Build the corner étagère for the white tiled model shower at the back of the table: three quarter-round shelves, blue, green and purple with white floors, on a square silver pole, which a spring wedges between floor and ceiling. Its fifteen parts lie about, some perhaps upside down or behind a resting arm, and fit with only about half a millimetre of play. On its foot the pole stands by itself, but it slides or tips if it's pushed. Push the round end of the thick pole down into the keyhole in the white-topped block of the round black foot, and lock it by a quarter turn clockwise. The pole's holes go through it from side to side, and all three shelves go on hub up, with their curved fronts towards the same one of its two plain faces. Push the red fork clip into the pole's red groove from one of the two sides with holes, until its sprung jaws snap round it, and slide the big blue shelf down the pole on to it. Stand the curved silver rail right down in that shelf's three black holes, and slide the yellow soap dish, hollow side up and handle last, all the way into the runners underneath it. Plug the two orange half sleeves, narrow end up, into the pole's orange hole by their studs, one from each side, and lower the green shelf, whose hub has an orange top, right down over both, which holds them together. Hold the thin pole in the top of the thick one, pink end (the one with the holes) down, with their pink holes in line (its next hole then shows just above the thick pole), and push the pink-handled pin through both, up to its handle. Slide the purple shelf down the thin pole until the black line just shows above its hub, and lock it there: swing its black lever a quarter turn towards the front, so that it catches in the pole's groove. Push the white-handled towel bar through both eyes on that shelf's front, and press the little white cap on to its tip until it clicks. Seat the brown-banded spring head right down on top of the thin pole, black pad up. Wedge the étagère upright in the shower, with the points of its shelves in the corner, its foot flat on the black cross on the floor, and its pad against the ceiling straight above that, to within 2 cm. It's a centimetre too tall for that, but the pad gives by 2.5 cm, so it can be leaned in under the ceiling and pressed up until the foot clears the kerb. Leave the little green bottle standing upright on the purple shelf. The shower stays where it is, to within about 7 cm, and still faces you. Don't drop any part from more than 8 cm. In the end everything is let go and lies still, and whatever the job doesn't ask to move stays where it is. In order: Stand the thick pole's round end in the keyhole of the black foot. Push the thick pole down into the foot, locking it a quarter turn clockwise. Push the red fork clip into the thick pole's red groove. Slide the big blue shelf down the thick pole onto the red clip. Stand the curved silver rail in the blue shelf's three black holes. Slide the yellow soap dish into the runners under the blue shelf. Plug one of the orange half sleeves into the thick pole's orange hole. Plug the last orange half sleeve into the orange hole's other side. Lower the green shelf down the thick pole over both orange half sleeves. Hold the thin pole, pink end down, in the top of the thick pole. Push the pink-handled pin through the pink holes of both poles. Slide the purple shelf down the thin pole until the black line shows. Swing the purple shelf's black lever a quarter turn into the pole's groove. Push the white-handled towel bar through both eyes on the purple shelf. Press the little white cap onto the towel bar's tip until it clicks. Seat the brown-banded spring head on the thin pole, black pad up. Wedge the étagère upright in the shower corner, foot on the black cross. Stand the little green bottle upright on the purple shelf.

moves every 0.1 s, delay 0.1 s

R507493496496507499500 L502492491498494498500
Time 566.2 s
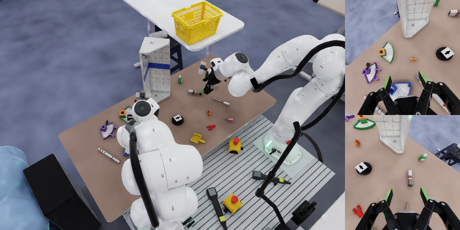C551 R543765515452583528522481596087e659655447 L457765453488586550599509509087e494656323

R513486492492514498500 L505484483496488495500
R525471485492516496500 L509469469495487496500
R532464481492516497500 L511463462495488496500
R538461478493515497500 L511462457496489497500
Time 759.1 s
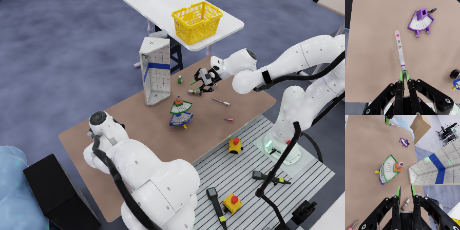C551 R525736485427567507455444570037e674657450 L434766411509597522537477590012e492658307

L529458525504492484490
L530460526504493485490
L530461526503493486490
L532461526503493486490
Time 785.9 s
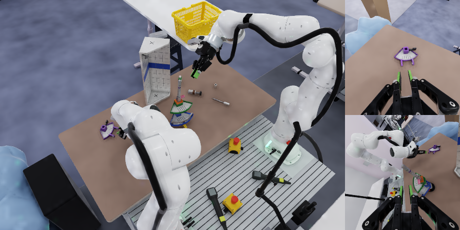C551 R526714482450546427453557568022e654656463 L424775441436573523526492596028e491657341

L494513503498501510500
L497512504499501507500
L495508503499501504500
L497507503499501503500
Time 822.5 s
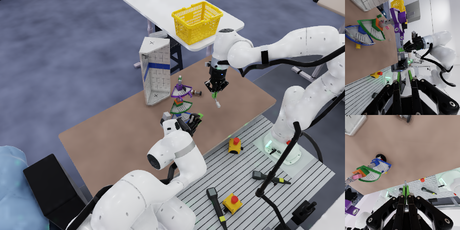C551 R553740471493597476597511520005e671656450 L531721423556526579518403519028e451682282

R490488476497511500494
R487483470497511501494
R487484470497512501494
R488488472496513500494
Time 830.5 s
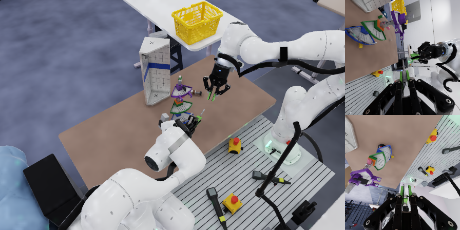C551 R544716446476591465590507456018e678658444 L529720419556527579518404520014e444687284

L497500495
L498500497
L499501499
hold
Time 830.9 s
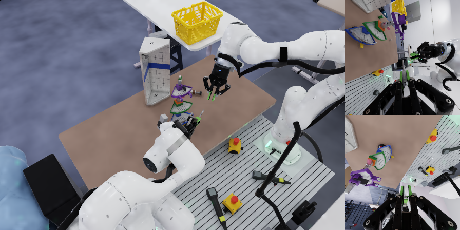C551 R544716446476591465590507456018e678658444 L528719418556527579518404520014e442689284

hold
L500499501e500501500
L498495506502500499490e503498498
L496488513505499499490e509494496
L492482520507497499490e517489494
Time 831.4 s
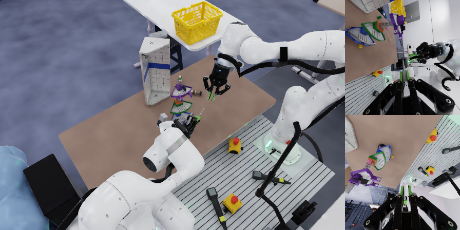C551 R544716446476591465590507456018e678658444 L528717420556523580517403516014e444688283

L490478526508497499490e524484494
L490472529510497499490e526482495
L490471530511498500490e529481496
L487468531512499501490e533480498
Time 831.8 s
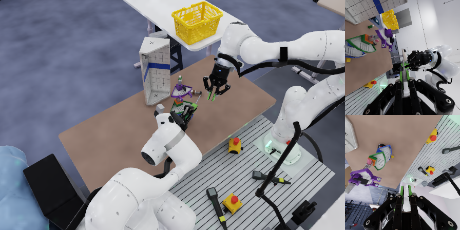C551 R544716446476591465590507456018e678658444 L523705432553511584515401503014e453682281

L487467532512500502490e535479501
L488470530511502502490e537478504
L488471530511503502490e539477508
L489475528509505503490e540477512
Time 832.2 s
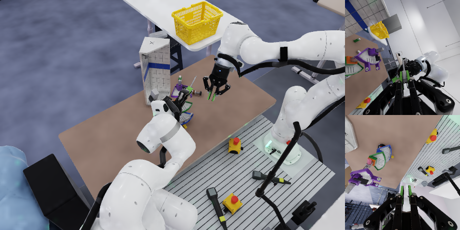C551 R544716446476591465590507456018e678658444 L518691445554497584519403484014e467673283

L489480526508506504490e538478517
L490485523506508504490e536480521
L489493520504509504490e533481525
L488500516502510504490e530482528
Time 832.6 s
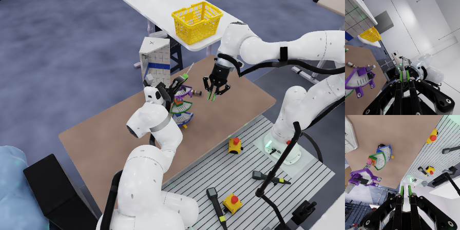C551 R544716446476591465590507456018e678658444 L513685455563492577522406472014e482665291

L487505511499511504490e526485531
L486511507497513503490e521486534
L484516502495513502490e516488536
L482521498494513501490e510490536
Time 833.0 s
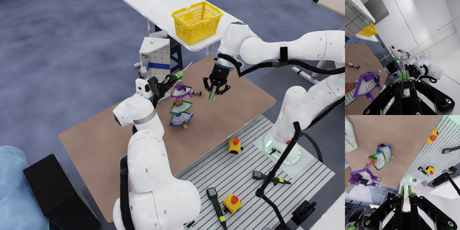C551 R544716446476591465590507456018e678658444 L506691458577498563520406472014e490658306

L481522492492513501490e506492534
L480522488491513499490e501494533
L479521484491512498490e498496531
L479520481491511497490e495497528
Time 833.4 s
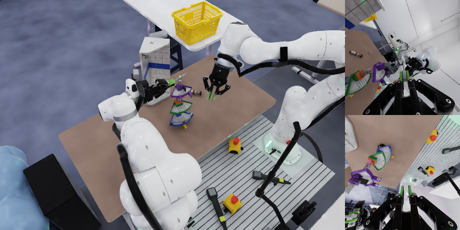C551 R544716446476591465590507456018e678658444 L498699453586503550515403480014e491656318

L480517479491510497490e493498525
L481515479491509496490e491499522
L483513480492508496490e490500519
L485510481494507496490e491501516
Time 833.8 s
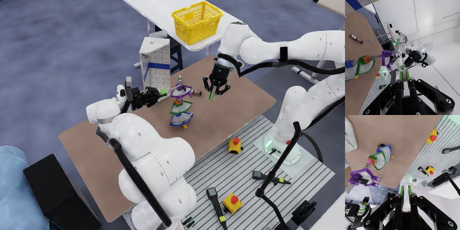C551 R544716446476591465590507456018e678658444 L489706444593502537506401491014e488655328

L488507484495506497490e492501512
L492505488496504498490e494501508
L496503493497503499490e497500505
L499500497e499500502
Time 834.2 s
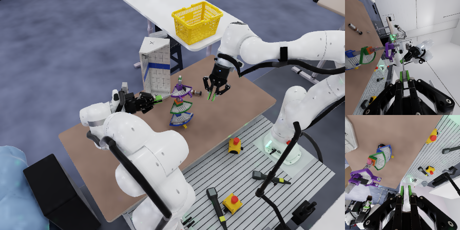C551 R544716446476591465590507456018e678658444 L486708439594501533503400496014e486656331

hold
hold
hold
hold
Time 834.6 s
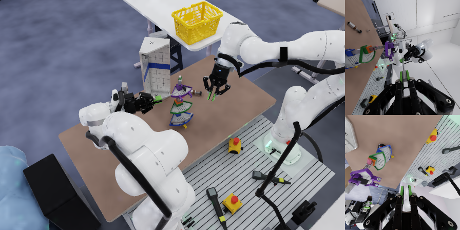C551 R544716446476591465590507456018e677658444 L486708439595501532503400496014e485656332

R492496506502507497526 L500513500
R485492511504514494526 L500524500
R476487516505514494523 L500527500
R473486517503511495514 L500521499
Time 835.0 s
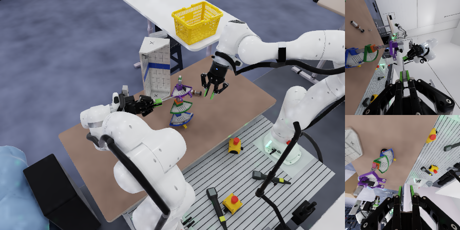C551 R539713449476593472582504443038e673657443 L486716439595501532502400497014e484656335

R474485520503510495505 L500517499
R474486519503509495500 L505514502
R473485518503509496500 L509512505
R473487520503509496500 L512509506
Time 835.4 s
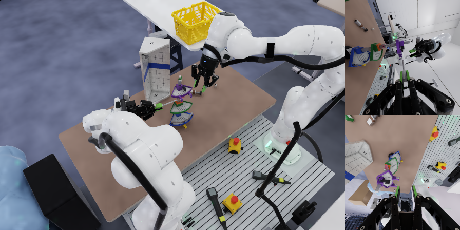C551 R526707459478595480572502431043e660655446 L488722440595502532503400497014e482657338

R484492512502505497500 L507505504
R482493511502506497500 L501502501
R477492516503510497500
R470491520504511497500
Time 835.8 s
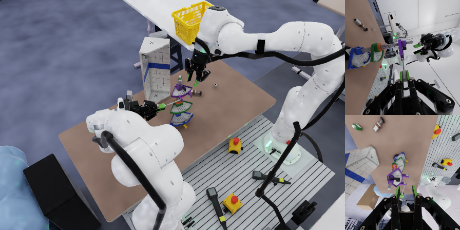C551 R519704464479597485565502424043e651655449 L489723441595502532503400497014e482657338

R481496512502506497500
R487502508503506498500
R488507508503509498500
R483510508504509498500
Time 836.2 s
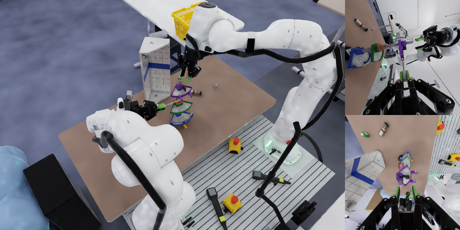C551 R512704468481598490555503417043e643656452 L489723441595502532503400496014e482657338

R485508508503507498500
R492506504502504499500
R497507501
R498509500501502500500
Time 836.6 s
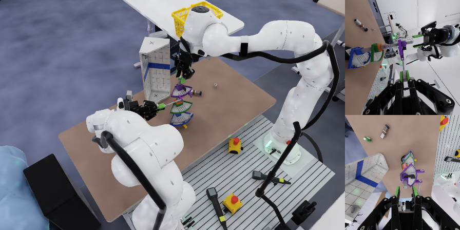C551 R508708470482598494550504414043e639657454 L489723441595502532503400496014e482657338

R498508500
R498507500
R499507501
R498506501501501499500
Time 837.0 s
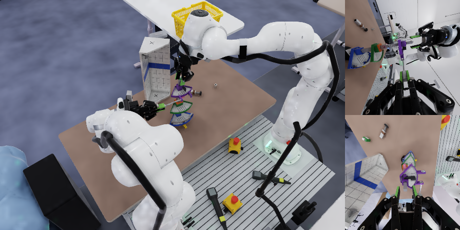C551 R507711470482598494549504413043e639657453 L489723441595501532503400496014e482657338

R499504501
hold
hold
hold
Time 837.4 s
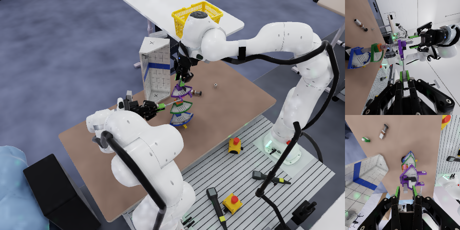C551 R507712470482598495549504413043e638657454 L489723441595501532503400496014e482657338

R498505500
R497511499
R496514500501501500500
R497512501
R498508500
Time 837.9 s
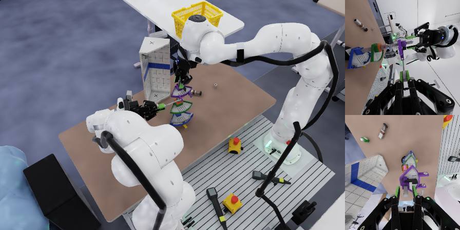C551 R506717470482598496548505412043e638657454 L489723441595501532503400496014e482657338

R498504499
R498505500
R498506500
R498508500
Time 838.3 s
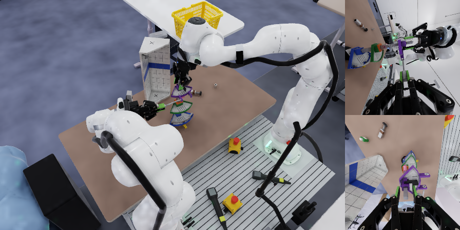C551 R506719470482598496548505412043e637657454 L489723441595501532503400496014e482657338

R498508500501501501500
R498504500501501501460
R500502500501500500460
R501499500500500500460
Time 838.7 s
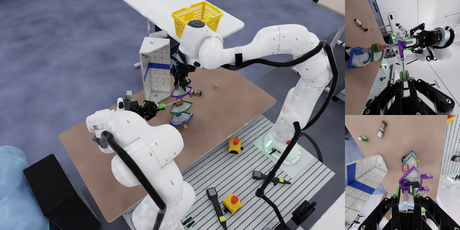C551 R505721470482598497547506412031e637657454 L489723441595501532503400496014e482657338

R500500500500500500469
R500500500500500500475
R500500500500500500475
R500500500500500500475
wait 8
L502501501501500500490
L503502503502500499490
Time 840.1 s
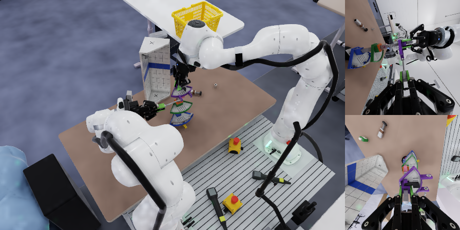C551 R505721470482598497547506412025e637657454 L489723441595501532503400496014e482657338

L505502504
L505502504
L505500503
L505500504
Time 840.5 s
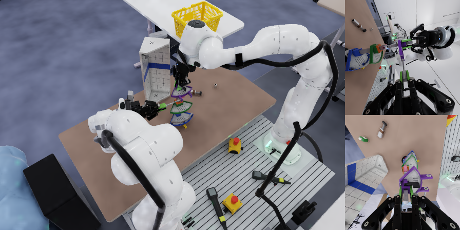C551 R505721470482598497547506412025e637657454 L491724442595500532501400494014e482657339

L506500504
L506500504
L503500502
hold
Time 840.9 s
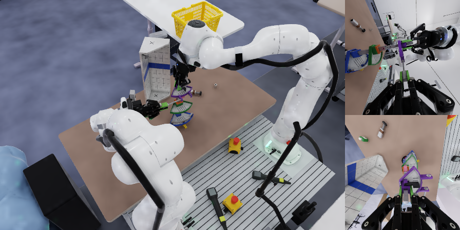C551 R505721470482598497547506412025e637657454 L493724443595500532502400494014e482657339

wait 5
L506500503
L512500506
L516500508
L514500508501499500490
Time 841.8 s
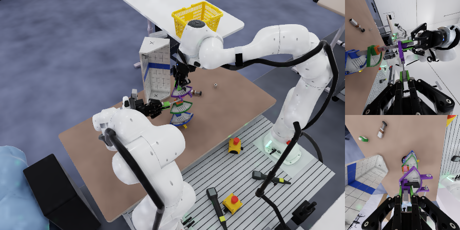C551 R505721470482598497547506412025e637657454 L497724445595500532502400495014e483657339

L511500507
L510500506
L509500505
L506500504
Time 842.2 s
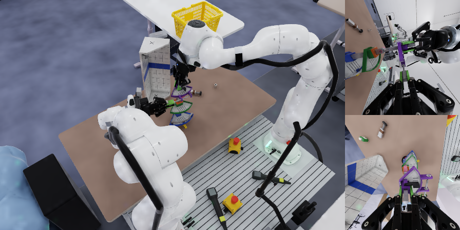C551 R505721470482598497547506412025e637657454 L501724448595500533502400494014e484656339

L505500503
L505500503
L506500503
L505500503
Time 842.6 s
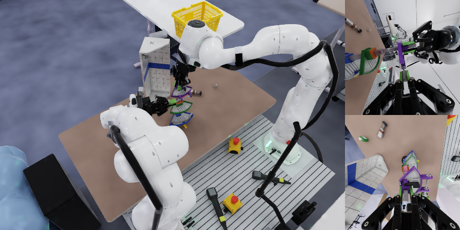C551 R505721470482598497547506412025e637657454 L503724449595500533502400494014e485656339

L505500503
L503500502
hold
hold
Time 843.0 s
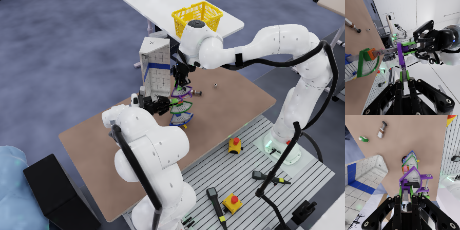C551 R505721470482598497547506412025e637657454 L504724450595500533502400494014e485656339

hold
L502500501
L503500502
L504500503
L504500503
L504500503
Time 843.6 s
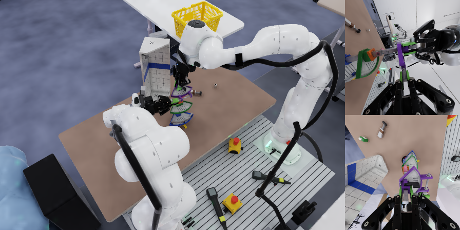C551 R505721470482598497547506412025e637657454 L506724450594500533502400494014e485656339

L505500503
L505500503
L504499503
L502499502
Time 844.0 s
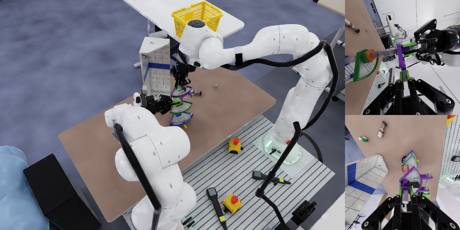C551 R505721470482598497547506412025e637657454 L507724451594500533502400494014e486656339

hold
hold
hold
R500500500500500500519
R500500500500500500519
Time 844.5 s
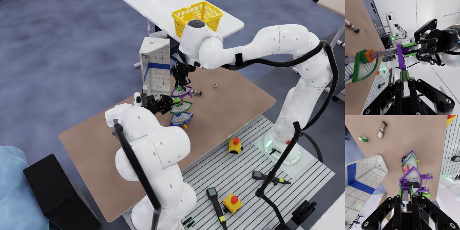C551 R505721470482598497547506412025e637657454 L508724451594500533502400494014e486656339

R500500500500500500519
R500500500500500500512
hold
hold
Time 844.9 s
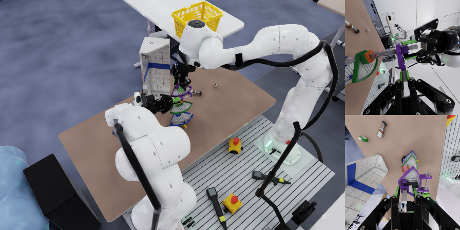C551 R505721469482598497547506412044e638657454 L508723452594500533502400494014e486656339

R502491501
R503482501
R505475501
R505477501
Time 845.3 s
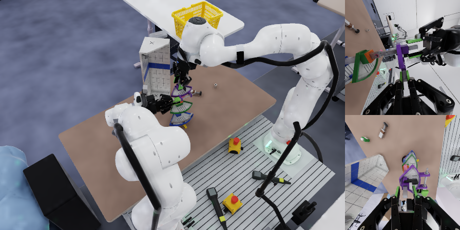C551 R506714470481598497547506412044e639657453 L508723452594500533502400494014e486656339

R514477512500500500490
R524475523500500500490
R529485529500500500492
R526499526
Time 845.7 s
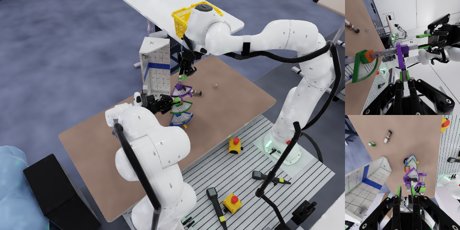C551 R514704478481598497547506412034e643656453 L508724452594500533502400494014e486656339

R522508525
R515503517
R516503517499496501500
R518509520499493501500
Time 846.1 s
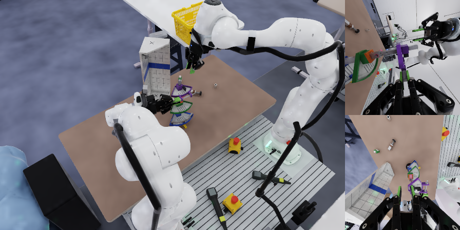C551 R523707487481598496550506414033e650655452 L508724452594500533502400494014e486656339

R517509521499495501500
R512506513500490503500
R510505508500483504500
R513509515499482505500
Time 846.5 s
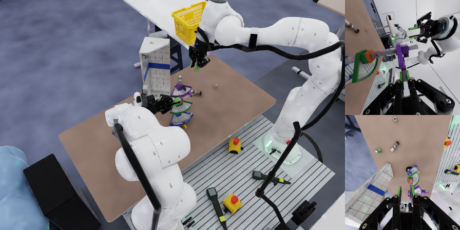C551 R528709493479598493563508423033e653655451 L508724452594500533502400494014e486656339

R514509517498482506500
R512509514499481506500
R513510515500482506500
R513511516500482506500
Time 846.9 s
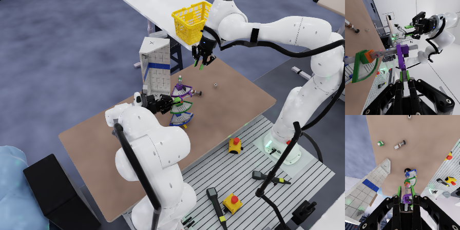C551 R533713500474596485581513443033e656655452 L508724452594500533502400494014e486656339

R514511514500482507500
R514511515500482507500
R514512515500482507500
R513513515501483508500
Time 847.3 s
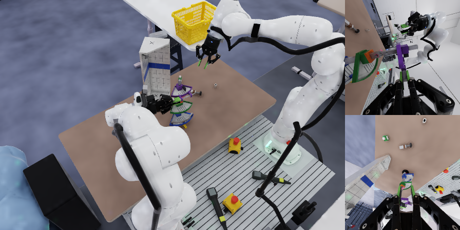C551 R539718507470593478592522467033e658655453 L508724452594500533502400494014e486656339

R513514515501483508500
R512513514501484508500
R510511511500487506500
R507509509500490505500
